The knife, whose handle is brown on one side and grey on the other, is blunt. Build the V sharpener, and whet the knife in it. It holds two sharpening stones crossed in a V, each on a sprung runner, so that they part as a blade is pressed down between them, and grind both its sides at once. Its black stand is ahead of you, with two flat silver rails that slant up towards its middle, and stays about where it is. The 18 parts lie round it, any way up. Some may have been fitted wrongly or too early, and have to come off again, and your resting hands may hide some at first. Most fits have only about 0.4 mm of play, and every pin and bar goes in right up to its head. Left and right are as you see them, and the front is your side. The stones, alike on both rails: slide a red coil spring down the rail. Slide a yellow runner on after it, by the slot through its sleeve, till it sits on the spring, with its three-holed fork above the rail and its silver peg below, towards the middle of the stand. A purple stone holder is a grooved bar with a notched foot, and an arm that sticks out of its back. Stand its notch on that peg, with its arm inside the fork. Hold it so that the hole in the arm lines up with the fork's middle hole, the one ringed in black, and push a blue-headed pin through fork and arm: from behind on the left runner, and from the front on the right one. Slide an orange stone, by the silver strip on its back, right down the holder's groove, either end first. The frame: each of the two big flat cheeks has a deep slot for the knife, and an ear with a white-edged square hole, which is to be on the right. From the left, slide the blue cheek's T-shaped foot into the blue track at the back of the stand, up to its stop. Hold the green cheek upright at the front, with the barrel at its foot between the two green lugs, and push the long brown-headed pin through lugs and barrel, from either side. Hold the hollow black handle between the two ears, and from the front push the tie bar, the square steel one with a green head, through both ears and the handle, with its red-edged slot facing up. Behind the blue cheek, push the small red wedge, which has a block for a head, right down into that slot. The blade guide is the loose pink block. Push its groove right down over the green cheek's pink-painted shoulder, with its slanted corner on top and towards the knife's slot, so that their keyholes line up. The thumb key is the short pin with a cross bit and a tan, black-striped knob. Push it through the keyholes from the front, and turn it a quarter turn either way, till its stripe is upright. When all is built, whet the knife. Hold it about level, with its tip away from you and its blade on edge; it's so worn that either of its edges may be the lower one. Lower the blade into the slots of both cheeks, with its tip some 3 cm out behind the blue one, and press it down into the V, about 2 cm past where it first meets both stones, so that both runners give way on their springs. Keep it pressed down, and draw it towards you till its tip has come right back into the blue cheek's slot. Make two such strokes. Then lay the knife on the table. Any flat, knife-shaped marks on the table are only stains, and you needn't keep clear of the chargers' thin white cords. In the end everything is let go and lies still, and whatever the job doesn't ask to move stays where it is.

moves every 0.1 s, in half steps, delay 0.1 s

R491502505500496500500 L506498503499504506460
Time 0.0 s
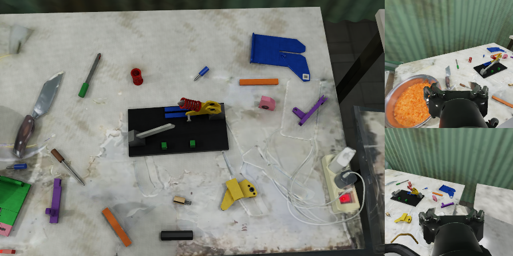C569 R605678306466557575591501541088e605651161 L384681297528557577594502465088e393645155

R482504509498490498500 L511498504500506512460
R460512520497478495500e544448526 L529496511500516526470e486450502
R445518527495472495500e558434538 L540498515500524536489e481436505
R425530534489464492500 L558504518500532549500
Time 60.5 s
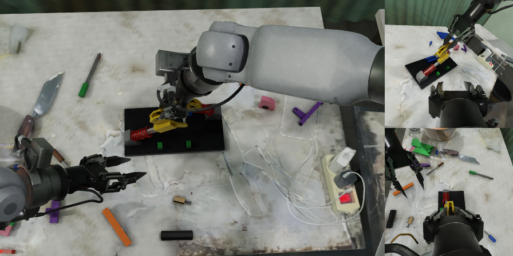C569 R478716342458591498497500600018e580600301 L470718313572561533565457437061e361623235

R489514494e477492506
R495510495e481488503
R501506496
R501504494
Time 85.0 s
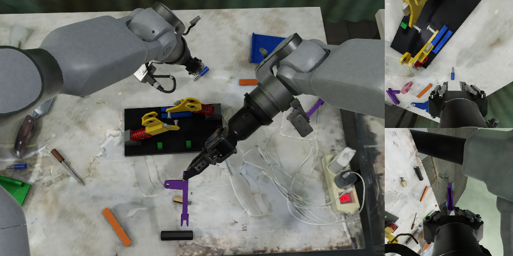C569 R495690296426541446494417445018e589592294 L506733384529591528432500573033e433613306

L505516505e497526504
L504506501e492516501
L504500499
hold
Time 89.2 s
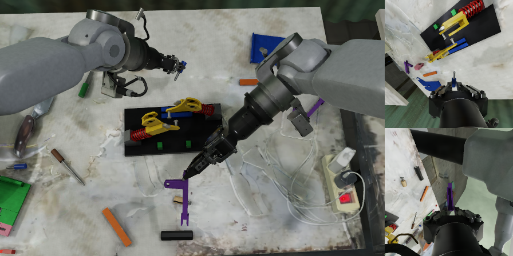C569 R495690296426541446494417445018e591594293 L494717374550582529417536543012e401614293

Re513510496 L427462431475466459490e396502409
Re515510496 L426476435474468463490
L433486440473472465490
L448498450476478472490
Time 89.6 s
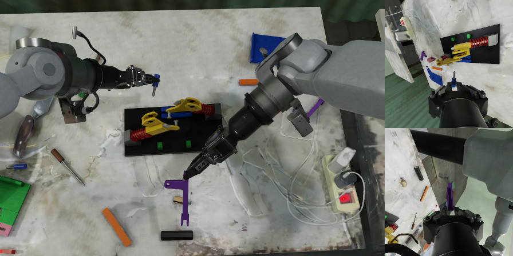C569 R495690296426541446494417445018e592595293 L480710362565570528424564514012e381615276

L456508462480482476490
L472510473487488484490
L478512484491492490490
R496500510506500499490 L491508490495496495490
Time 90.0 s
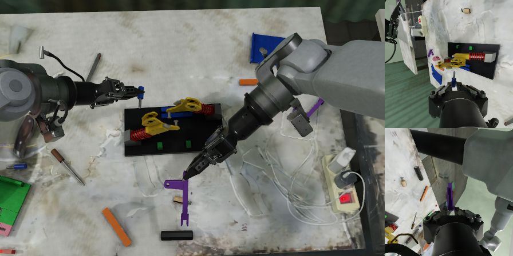C569 R495690296426541446494417445018e593595293 L473710355572564528434575498012e373619267

R491500517514500498490e510496491 L494506497
R479494539529498495490e502482490 L498502500
R469488553538496492490
R455484573551492488490 L496502499
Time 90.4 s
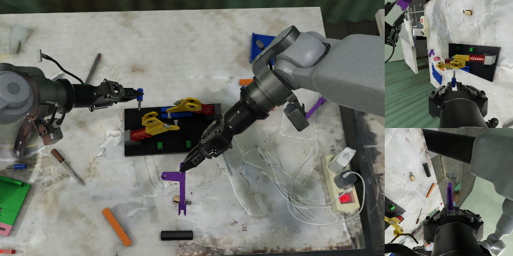C569 R493691302428551453491426434018e592593292 L472711354573563528435576496012e373619266

R451486587557490485490 L496502499e505488505
R447484596558486483490 Le505488505
R449490599558484481490e440464506
R453500599557482477490e436472509
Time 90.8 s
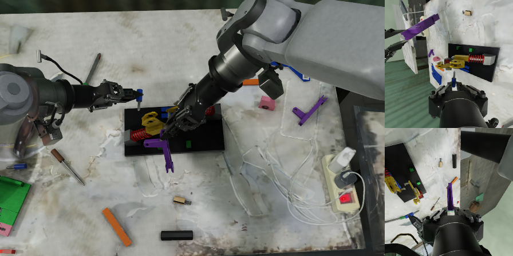C569 R484691321439574472491459409018e582583291 L472711354572563528435576496012e373618267

R455506596555482477490
R470532580546482477490
R489554567538484478490
R510570534520492487490e491538527
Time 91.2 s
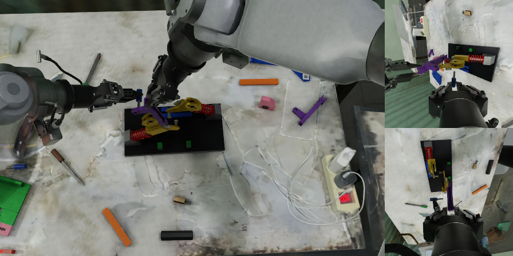C569 R478696340455589496500495400018e569580294 L472711354572563528435576496012e373618267

R523574510e528556529
R521556495
R507534493 Le505490505
R502514498 Le505490505
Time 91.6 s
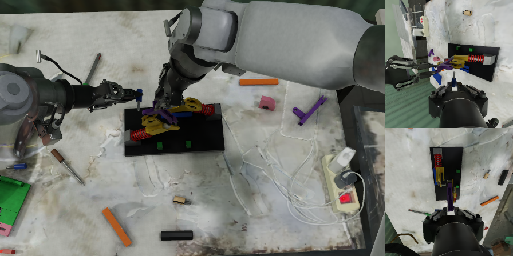C569 R481708343458591500502501400018e570586298 L472711354573563528435576496012e373617267

R502508498e508512503
Re508508501
hold
hold
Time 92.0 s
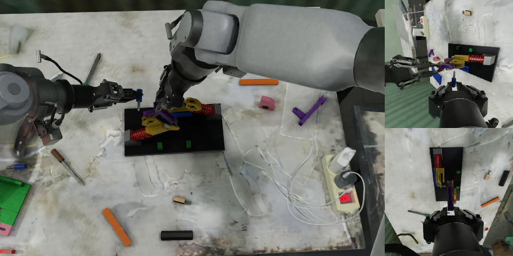C569 R481709343458591500502501400018e571588299 L472711354572563528435576496012e374616267

hold
R500500498498498500490
R500502498
hold
Re506508503
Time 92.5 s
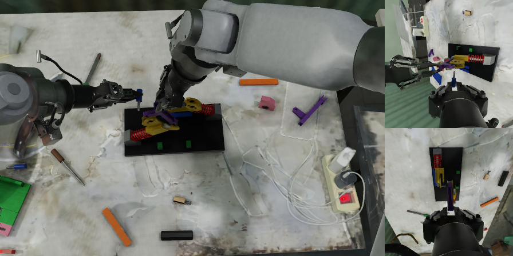C569 R481710343458591499503500400018e571588299 L472711354572563528435576496012e374616267

R500504500e508512503
R502506500
R504510501
R504510501
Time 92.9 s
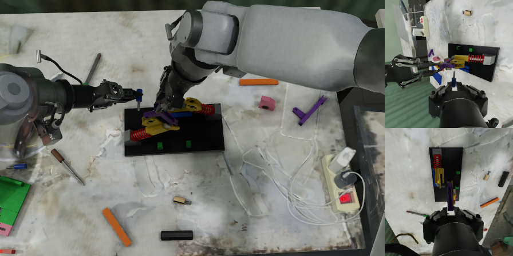C569 R482711343458591499503500400018e572590300 L472711354572563528435576496012e374616267

R506512501
R506512501e513518504
R506512499e515520507
R502510498
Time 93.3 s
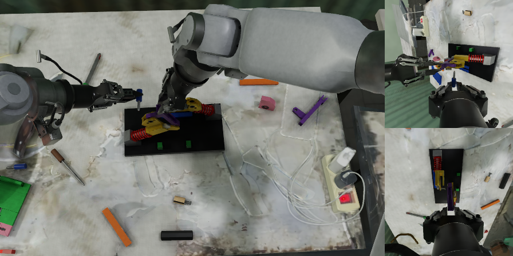C569 R483713343458591499503500400018e573592300 L472711354572563528435576496012e374616267

R504510501
R504512499
R504508501
R502504500
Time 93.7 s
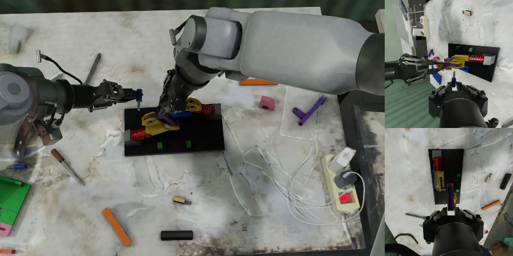C569 R483714343458591499503500400018e574594301 L472711354572563528435576496012e374616267

hold
hold
L505508505
L510514510
L522528512500496500490
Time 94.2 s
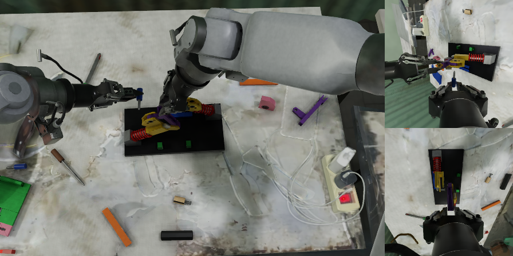C569 R483715343458591499503500400018e574594301 L472712355572563528435576496012e375617268

L528536515500492500490
L524532500
L515522492498498500490
L507508495
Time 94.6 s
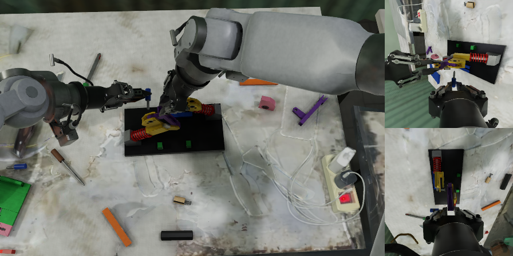C569 R483715343458591499503500400018e574594301 L476717357571563531436576494012e377619273

L507504493
L505502495
L505502497
L503502496
L503502496
L503502496
L503502496
L503502496
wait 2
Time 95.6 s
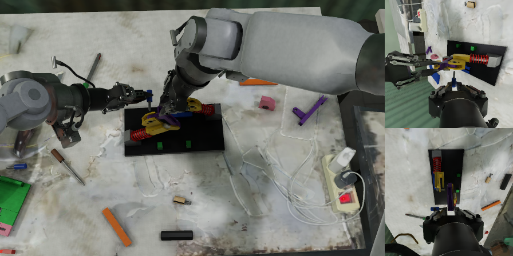C569 R483715343458591499503500400018e574594301 L477718357571563531436576493012e377619273

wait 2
L501500496
L503500492502498500490
L501500492
L500500490
L497500491
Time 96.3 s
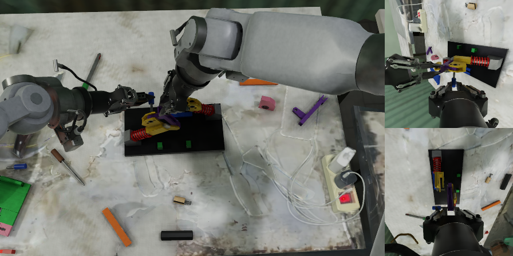C569 R483715343458591499503500400018e574594301 L478718355571563532436576493012e377619272

L498500489
L498500487
L498500486
L500500486
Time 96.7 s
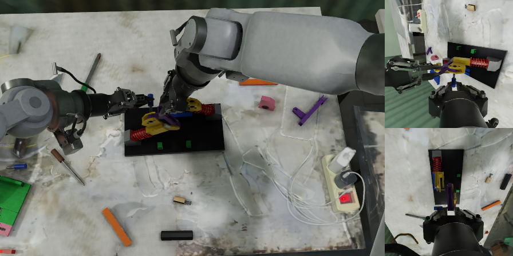C569 R483715343458591499503500400018e574594301 L478718354571563533436576493012e376619271

L502502486
L502502490
L501502492
L501500494
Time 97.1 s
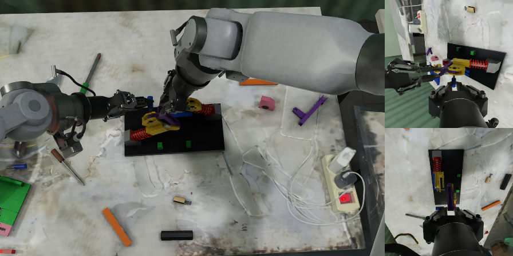C569 R483715343458591499503500400018e574594301 L478718353571563533436576493012e375619270

L501500494
L501500496
L501500496
L501500496
L501500496
L501500496
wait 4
R500500502 L502502490
R501500504 L503502482
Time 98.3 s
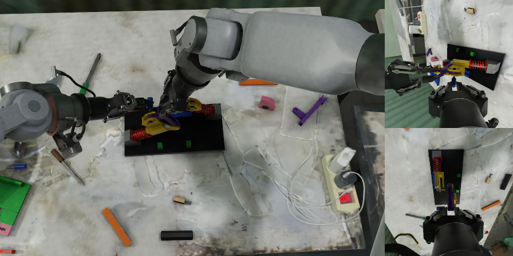C569 R483715343458591499503500400018e574594301 L478718352571563532436576493012e375619270

R501500504 L503502482
L503502484
L502502488
L502502490
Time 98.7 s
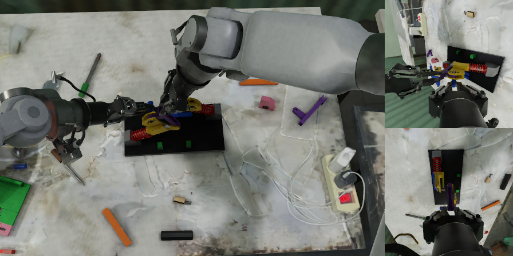C569 R483715343458591499503500400018e574594301 L478718349571562533436576493012e374619268

Re508510503 L501502494
Re508510503 L503502494
L503502496
L503502496
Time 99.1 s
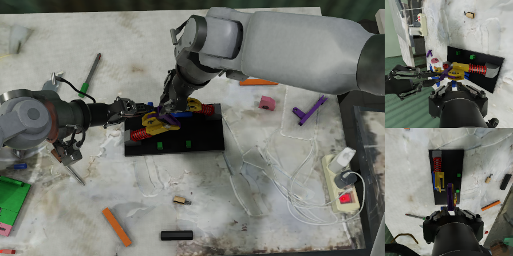C569 R483715343458591499503500400018e575595301 L478718349571563533436576493012e374619268

L503502494
L503502494
L503502496
L503502496
L503502494
L503502494
L503502496
L503502496
L503502494
R500500502498500500516 L503502494500502500514
R500500502498500500516 L503502496500502500509
R500500500500500500513 L503502496498500500507
R499500492
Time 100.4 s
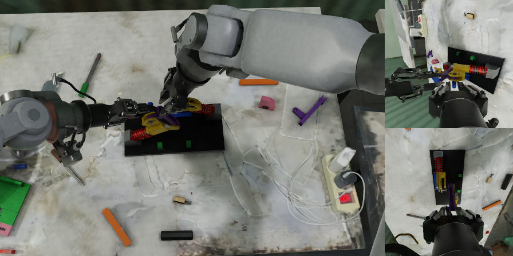C569 R483715345458591499502500400030e575595301 L478718348571562532436577494020e374619268

R497500491
R499498492
R499498492
R497500491
R497500491
R499498492
R499498492
R497498491
R497500491
R497500491
R497498491
R497498491
R497498491
R497498491
R497498491
R499500492
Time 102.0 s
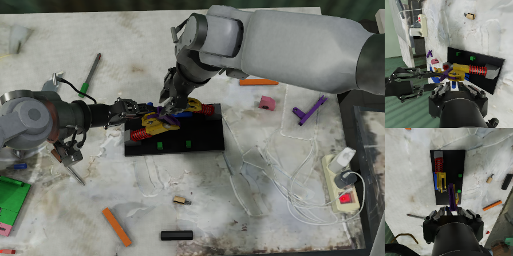C569 R483715345458591499502500400032e575595301 L478718348571563532436576493020e374619268

R499500494
hold
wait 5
R504488501 L489492494
R510478502 L479482490
